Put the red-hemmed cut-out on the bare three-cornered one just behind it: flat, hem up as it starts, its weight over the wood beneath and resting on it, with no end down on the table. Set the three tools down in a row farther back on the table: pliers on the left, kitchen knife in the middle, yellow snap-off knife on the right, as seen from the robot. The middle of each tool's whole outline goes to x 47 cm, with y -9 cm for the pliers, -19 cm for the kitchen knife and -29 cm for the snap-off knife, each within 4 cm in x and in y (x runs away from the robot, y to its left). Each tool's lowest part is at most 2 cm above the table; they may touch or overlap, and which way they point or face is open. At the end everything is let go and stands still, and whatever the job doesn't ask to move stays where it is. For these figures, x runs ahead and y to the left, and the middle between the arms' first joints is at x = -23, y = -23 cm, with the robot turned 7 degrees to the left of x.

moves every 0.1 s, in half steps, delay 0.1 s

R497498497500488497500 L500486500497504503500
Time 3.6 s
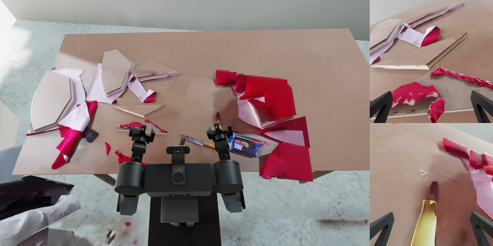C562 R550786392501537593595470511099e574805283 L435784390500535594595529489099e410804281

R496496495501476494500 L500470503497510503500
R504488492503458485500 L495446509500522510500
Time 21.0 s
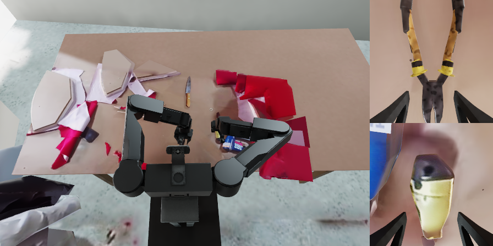C562 R552799390499598518400499500066e612725354 L494801369490593464403499525056e441712386

R499516496
R496516495
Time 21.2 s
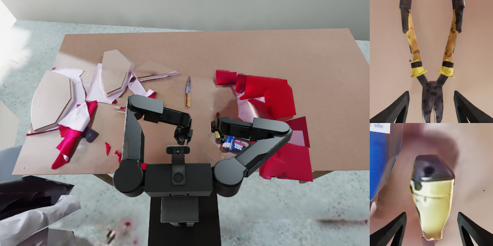C562 R552800390499598518400499500066e612725354 L494801369490593464403499525056e441712386

R497514497500500500460 L498502501500498500460
R499514496500500500460 L500502500500498500460
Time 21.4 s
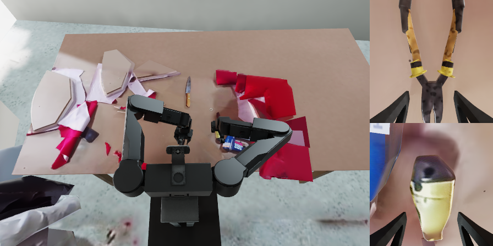C562 R552800390499598519400499500053e612725354 L494802369490593464403499525041e441712386

R498512494497500500460 L499502498500498500460
R496512495497498500460 L500500497500500500475
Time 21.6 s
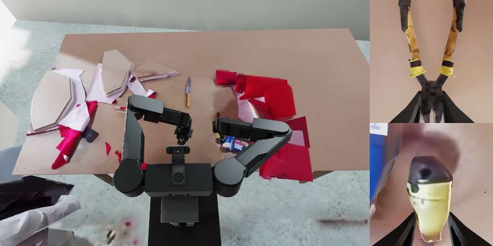C562 R552800390499598519400499500042e612725354 L494802370490593464403499525025e441712386

R499510496499500498460 L502500499500500500475
R502510496499502498460 L502500499499500498475
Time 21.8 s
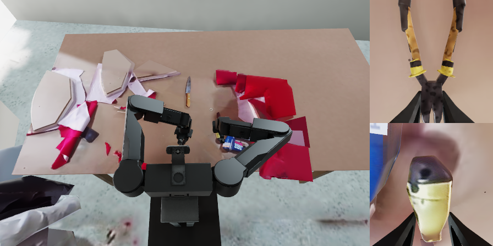C562 R552800390499598519400499500042e612725354 L494802370490593464403499525025e441712386

R502494496 L500484500
R501478494 L499468498
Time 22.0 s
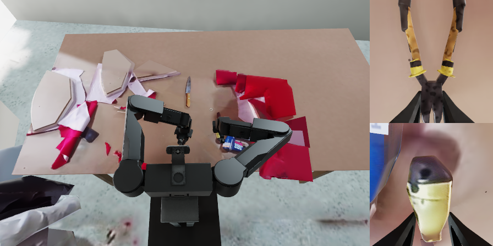C562 R552800390500598519400500501042e612725354 L494802370490593464403499525025e441712386

R499460498 L498452501
R495444504 L503436503
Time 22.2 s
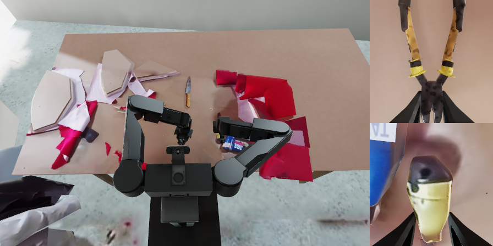C562 R552799389500599516400500502042e612724354 L494800369490592463403499524025e441710385

R493446508 L501440507
R494460502 L499454506
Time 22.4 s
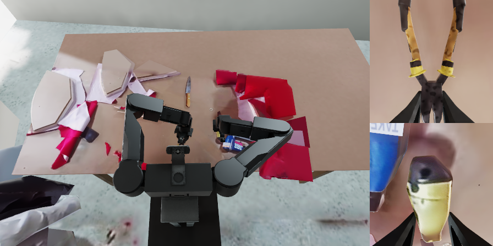C562 R552794390500598518400500501042e612722354 L494795369490593464403499525025e441707385

R499480498 L495472504
R500486500 L495480504
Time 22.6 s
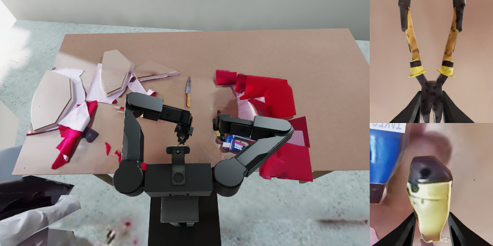C562 R551792390500598518400500500042e612721354 L495793369490593464403499525025e441706385

R500490500 L495484507
R500490500 L497484505
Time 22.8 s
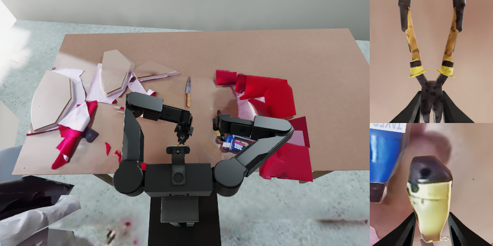C562 R552792390500598518400500501042e612720354 L495793369490593464403499525025e441706385

R500490500 L495484507
R501492502 L495484507
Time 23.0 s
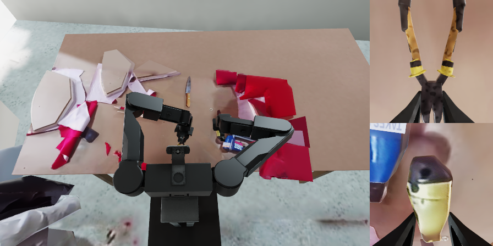C562 R551792390500598518400500500042e612720354 L494793369490593464403499525025e440705385

R501496502 L497488505
L498494501
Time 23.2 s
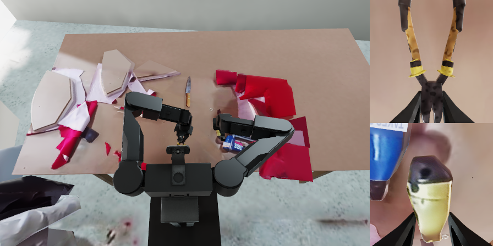C562 R552791390500598518400500501042e612720354 L494792370490593464403499524025e440705385

L499496498
hold
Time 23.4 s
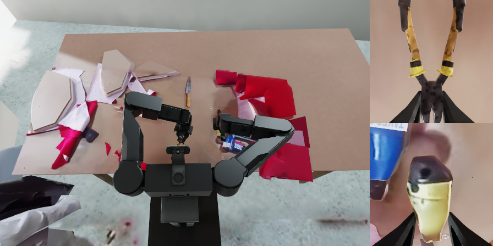C562 R552791390500598518400500501042e612720354 L494792370490593464403500525025e440704384

hold
hold
